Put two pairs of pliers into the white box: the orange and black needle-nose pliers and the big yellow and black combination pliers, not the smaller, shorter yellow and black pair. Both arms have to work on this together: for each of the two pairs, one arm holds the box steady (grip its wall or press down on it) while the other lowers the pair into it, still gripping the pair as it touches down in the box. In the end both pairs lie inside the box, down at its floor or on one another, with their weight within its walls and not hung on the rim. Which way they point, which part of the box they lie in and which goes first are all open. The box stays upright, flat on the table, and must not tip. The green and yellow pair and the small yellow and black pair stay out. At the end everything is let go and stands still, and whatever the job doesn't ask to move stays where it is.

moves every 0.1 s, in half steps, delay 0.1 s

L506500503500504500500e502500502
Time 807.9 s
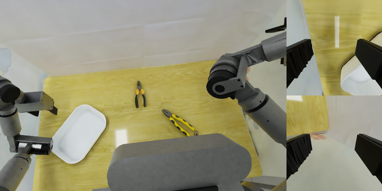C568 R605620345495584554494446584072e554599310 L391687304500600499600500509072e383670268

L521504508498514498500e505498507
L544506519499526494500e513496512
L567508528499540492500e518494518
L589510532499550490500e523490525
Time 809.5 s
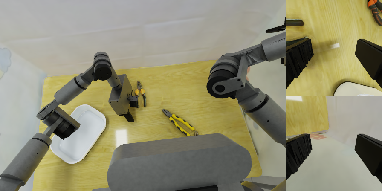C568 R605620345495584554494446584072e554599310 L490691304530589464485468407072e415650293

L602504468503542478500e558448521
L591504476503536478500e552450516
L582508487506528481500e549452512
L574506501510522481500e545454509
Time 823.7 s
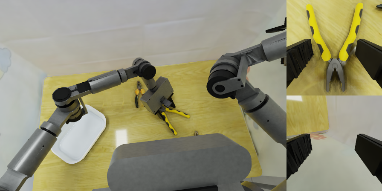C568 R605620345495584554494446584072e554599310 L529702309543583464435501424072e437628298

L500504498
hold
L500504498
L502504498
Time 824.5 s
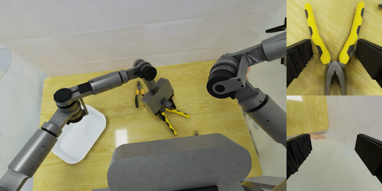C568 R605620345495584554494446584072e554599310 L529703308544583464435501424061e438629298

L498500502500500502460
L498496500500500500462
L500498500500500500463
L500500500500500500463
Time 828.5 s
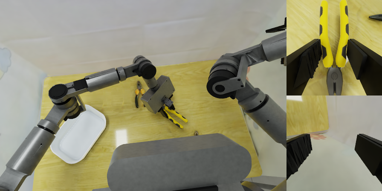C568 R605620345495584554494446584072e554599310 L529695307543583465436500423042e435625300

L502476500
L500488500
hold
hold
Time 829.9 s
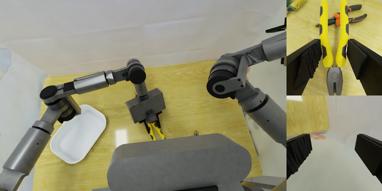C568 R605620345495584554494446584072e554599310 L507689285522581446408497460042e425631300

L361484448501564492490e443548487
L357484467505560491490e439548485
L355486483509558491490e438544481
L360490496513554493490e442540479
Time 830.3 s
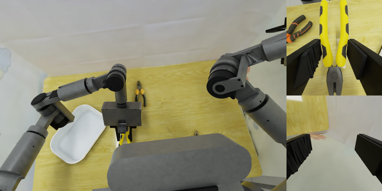C568 R605620345495584554494446584072e554599310 L476685275498582443400503507042e413641298

L369492505513548495490e446538478
L378492512512540497490e450534476
L394494514514532500490e456528477
L418496515512526499490e464520482
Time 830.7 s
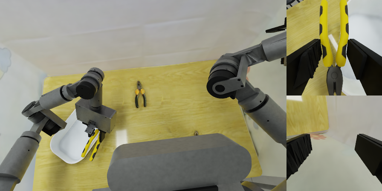C568 R605620345495584554494446584072e554599310 L448683277482588455409503542042e402648293

L440496511508518501490e473514487
L465498506506508501490e485508492
L488500503e495504495
hold
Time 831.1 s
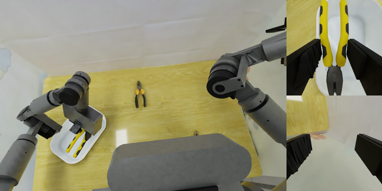C568 R605620345495584554494446584072e554599310 L436682279477590463415500552042e397651291

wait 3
R500498502e500500500
R498494504498496496500e500498500
R495490509497490492500e500496500
R492484515495486489500e500494500
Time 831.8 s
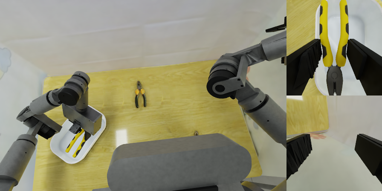C568 R605619346496585553491447584072e554599310 L436682279477590463415500552042e396651290

R488480519495482487500e500492500
R485476522494478483500e500490500
R481472526492474481500e500488500
R476470531490468479500e500486498
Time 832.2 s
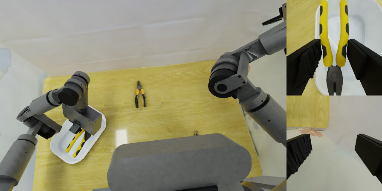C568 R602614350498587549472453584072e554597310 L436682279477590463415500552042e396651290

R470472533491466477500e500486498
R464472534489464475500e500486498
R460472536487460474500e500484498
R454476533487456474500e502482498
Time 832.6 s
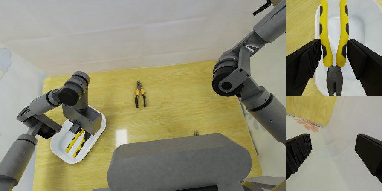C568 R595608358502591541443467575072e554594309 L436682279477590463415500552042e396651290

R448478532485454472500e500482498
R442482530485452472500e500482498
R437486525483450472500e500482496
R435490521481450474500e502480496
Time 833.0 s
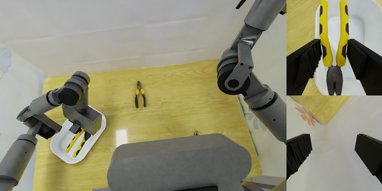C568 R582603365509594532415490552072e554590309 L436682279477590463415500552042e396651290

R434496514481450474500e502480496
R433500508481448474500e500482496
R433504502481448474500e500480496
R436508497479450473500e501482494
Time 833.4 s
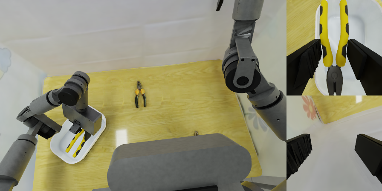C568 R569603367516596524403511519072e554587308 L436682279477590463415500552042e396651290

R439512489479450475500e502480496
R442516483479450473500e501484494
R448518480479454473500e503482494
R455518475478456477500e502482496
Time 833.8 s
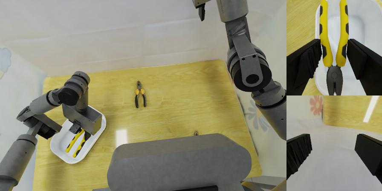C568 R556606366527595516407531479072e555583307 L436682279477590463415500552042e396651290

R459518471480458478500e503484494
R465518470480462480500e502484496
R473516471482466480500e504484496
R479516469484468480500e500488496
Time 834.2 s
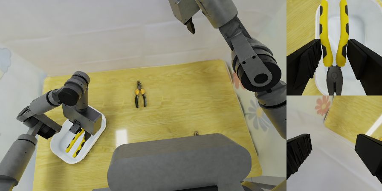C568 R546611359540591512428539442072e555579306 L436682279477590463415500552042e396651290

R483514472484472484500e500490496
R485514474485476486500e508482499
R487514476487478488500e503486494
R494506483491484489500e499488492
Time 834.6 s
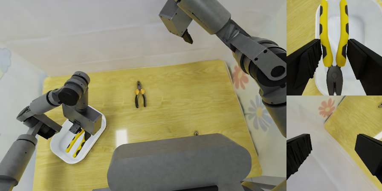C568 R542613353548587510445539426072e556577306 L436682279477590463415500552042e396651290

R497504488495490493500e497492494
R499502494498496496500e500494498
Re494502497
hold
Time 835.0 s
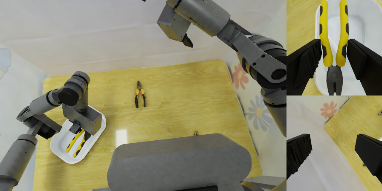C568 R541614350552585511454538420072e556575305 L436682279477590463415500552042e396651290

hold
hold
hold
R496506500498498502500e502500502
R488522503497498506500e502504504
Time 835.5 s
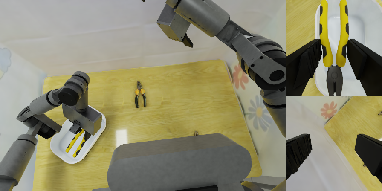C568 R541614350552585511454538420072e556575305 L436682279477590463415500552042e396651290

R473544503495498509500e501510506
R460566501490498515500e499518508
R448584496490500519500e505520513
R435600484485502524500e512522521
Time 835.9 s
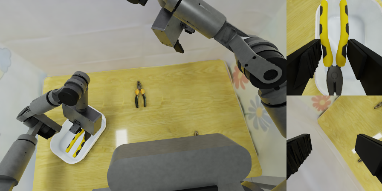C568 R536623351545589508453531417072e556577306 L436682279477590463415500552042e396651290

R425610469478504530500e510528521
R417616454476510531500e512530521
R409618435470518533500e512536521
R403612416464524534500e512540521
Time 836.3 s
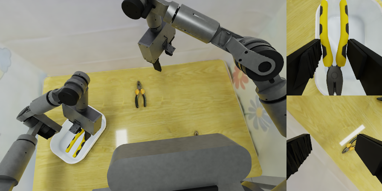C568 R516650342521597490443504418072e559584311 L436682279477590463415500552042e396651290

R401600398460530534500e519538524
R400582388454538531500e521540525
R399562386449544526500e518544520
R402544392447550522500e518546520
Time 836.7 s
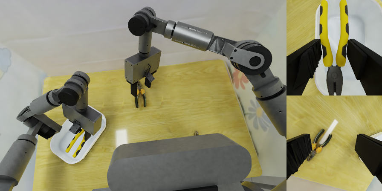C568 R493670320489590458428464441072e562593316 L436682279477590463415500552042e396651290

R407526401444556516500e524542521
R413512413439558509500e522544519
R419502434437560503500e520544514
R429500455438560497500e522542515
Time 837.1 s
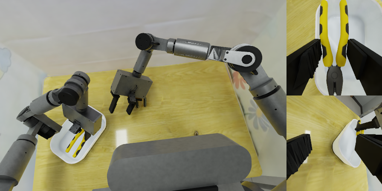C568 R471674299455562436420440498072e566602319 L436682279477590463415500552042e396651290

R439498473438558493500e523540513
R449504490441556487500e523538511
R460512501446552484500e521536508
R468518512450546484500e517534506
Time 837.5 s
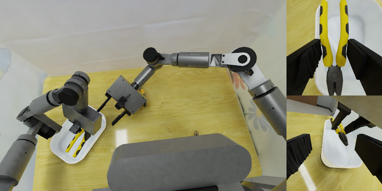C568 R459675295432539438427455552072e570610322 L436682279477590463415500552042e396651290

R478520516453540485500e514530504
R484524518461536485500e514524504
R490524515469528486500e512520503
R495518511477518489500e508514501
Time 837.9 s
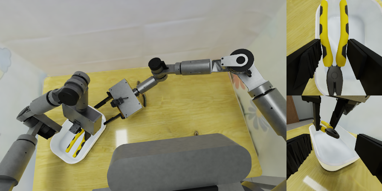C568 R453679299416527453449490585072e574617323 L436682279477590463415500552042e396651290

R499510508489510495500e504508500
R500504502e502502500
hold
hold
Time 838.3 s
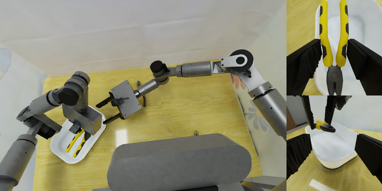C568 R453681300414527457455499589072e575618323 L436682279477590463415500552042e396651290

hold
hold
R498506498500500500460
R497512494500500500460
R497514494500500500465
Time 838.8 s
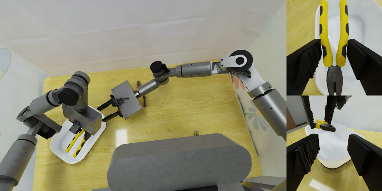C568 R453682300414527457455500589041e575619323 L436682279477590463415500552042e396651290

R495514493500500500476
R495512493500500500493
R497510494
R498510496
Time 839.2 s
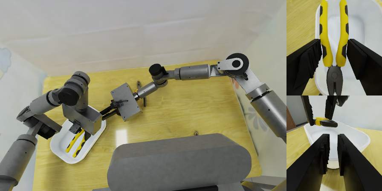C568 R452685298414527457455500589013e573621322 L436682279477590463415500552042e396651290

R498506498e489496495
R498506498e487494494
R500512498
R500508500
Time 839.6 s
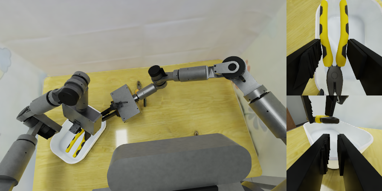C568 R451686298414527457455500589012e572622321 L436682279477590463415500552042e396651290

R498506500
R498506498
R500506498
R500504500
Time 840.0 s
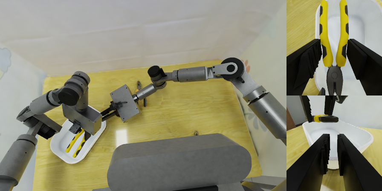C568 R451687298414526457455500589012e571622321 L436682279477590463415500552042e396651290

R500504500
R500504500
R498506500
R498506500
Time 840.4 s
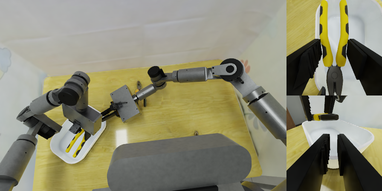C568 R451688298414526457455500589012e571623320 L436682279477590463415500552042e396651290

R500504500
R500504500
R500504500
R500504500
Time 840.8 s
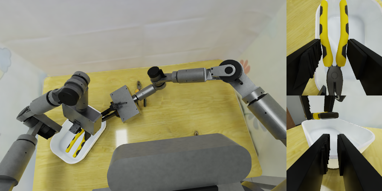C568 R450689298414526457455500589012e571624320 L436682279477590463415500552042e396651290

R498506500
R498506498
hold
hold
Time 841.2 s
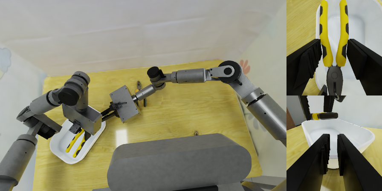C568 R450689298414525457455500589012e570625319 L436682279477590463415500552042e396651290

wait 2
L499510506
L499520510
L499522510
L497524506
L498526502
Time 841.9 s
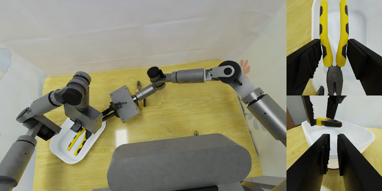C568 R450689298414525457455500589012e570625319 L436686281478590463415500552042e395652289

L500526498
L500528498
L498528500
L498528500
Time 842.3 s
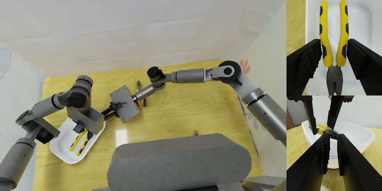C568 R450689298414525457455500589012e570625319 L436692281478590463415500552042e394655287

L500528500
L500522500
L498520500
L498520500
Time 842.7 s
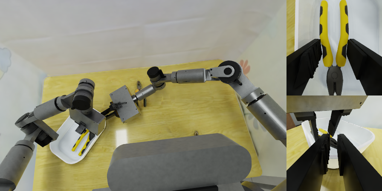C568 R450689298414525457455500589012e570625319 L436697281478590463415500552042e393656285

L500516500
L500512500
L500510498
L498508498
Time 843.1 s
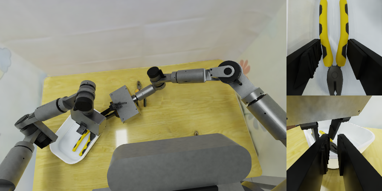C568 R450689298414525457455500589012e570625319 L436700282478590464415500552042e392657284

L498508500
L500508500
L500504500498500500514
L500502500498500500509
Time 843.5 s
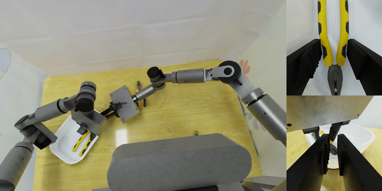C568 R450689297414525457455500589012e570625319 L436702282478590463415500552044e392658284

L500500498
hold
hold
hold
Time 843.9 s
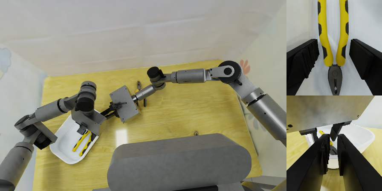C568 R450689297414525457455500589012e570625319 L436702281478590463415500552052e392658284

hold
L500488500
L500476500
L500474500
L500472502
L500472502
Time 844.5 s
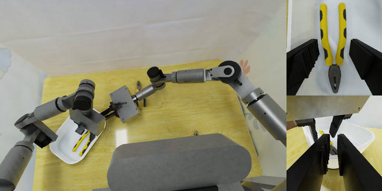C568 R450689297414525457455500589012e570625319 L435698281477590462414500552052e392657285

L502472500
L502472500
L502474502
L502474502
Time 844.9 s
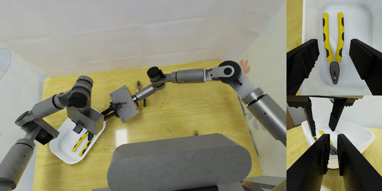C568 R450689297414525457455500589012e570625319 L435692281477590462414500552051e394655287

L500472500
L500472500
L502472502
L502484502
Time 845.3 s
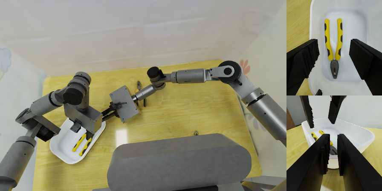C568 R450689297414525457455500589012e570625319 L435687281477590462414500552051e395653289

L502484500502500500514
L500476500500500500514
L500482500e492478513
L502494500e491484509
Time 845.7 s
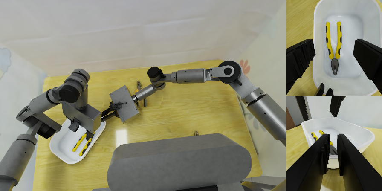C568 R450689297414525457455500589012e570625319 L436682281478590462415501552065e396650291

hold
hold
hold
L510500499500502500500e508496503
L543500493498506496500e529488513
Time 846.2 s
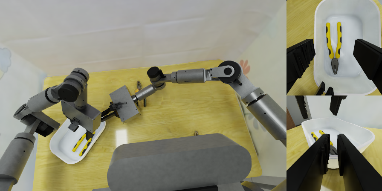C568 R450689297414525457455500589012e570625319 L436681281477590462415500552065e396648292

L587498482495512491500e556476523
L618494471493514491500e581462532
L640492460495516491500e601446532
L649494451499518492500e616432528
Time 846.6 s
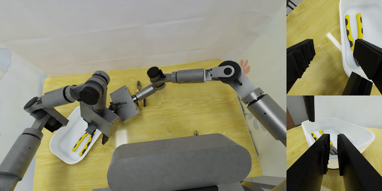C568 R450689297414525457455500589012e570625319 L457680276480590460419508558065e409642297

L652500443503516494500e625420517
L648508443507512495500e629410503
L635520449512510497500e624406488
L623526464518506498500e620406474
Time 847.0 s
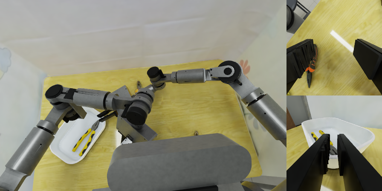C568 R450689297414525457455500589012e570625319 L490682263481591464426511566065e435625299

L611528479523502497500e605412462
L595532493523500495500e588426456
L576528505521502494500e569440458
L555520512519500494500e548456465
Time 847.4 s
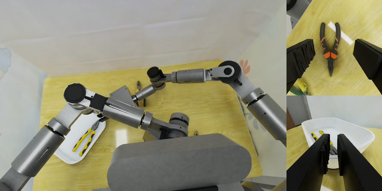C568 R450689297414525457455500589012e570625319 L513688259484596478427504568065e456608292

L531512510512500497500e527476479
L510504503e511492491
hold
hold
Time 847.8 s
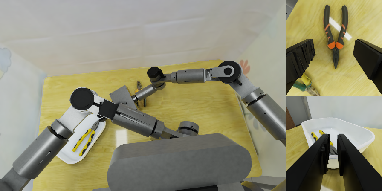C568 R450689297414525457455500589012e570625319 L519690261486598485427500568065e462603288

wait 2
L498512500
L496522500
L494524499
L494522499
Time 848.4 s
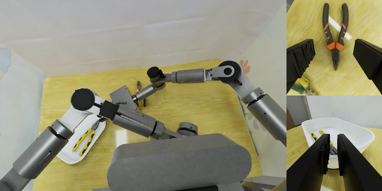C568 R450689297414525457455500589012e570625319 L518693261486598485427500568065e462604288

L496520500
L496518500
L496516500
L496514500
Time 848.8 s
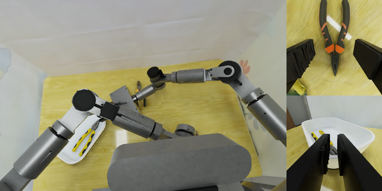C568 R450689297414525457455500589012e570625319 L518697261486598485427500568065e462606288

L496514498
L498512498
L498510498
L498510498
